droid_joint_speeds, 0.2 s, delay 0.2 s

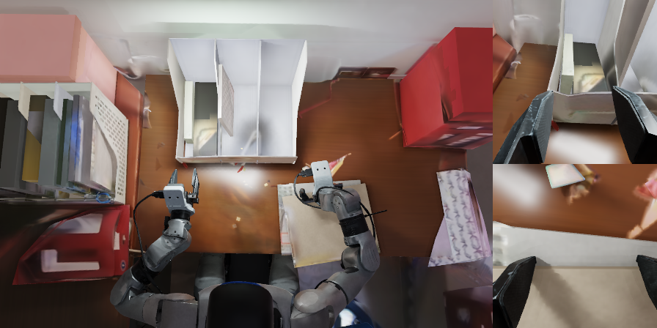R joints -45 -49 28 15 85 74 -26, 306 -207 18, 27 5 -96, 17 -98 0, 82. L joints -8 52 -14 -41 -65 22 47, 327 161 153, 97 -3 -25, 0 -99 11, 45. Camera 159 -3 1176, 19 0 -98, 1 -100 0

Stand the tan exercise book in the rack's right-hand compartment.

[0.20, -0.14, -0.05, -0.22, 0.31, -0.05, -0.25, 0.00, 0.00, 0.00, 0.00, 0.00, 0.00, 0.00, 0.00, 0.45]
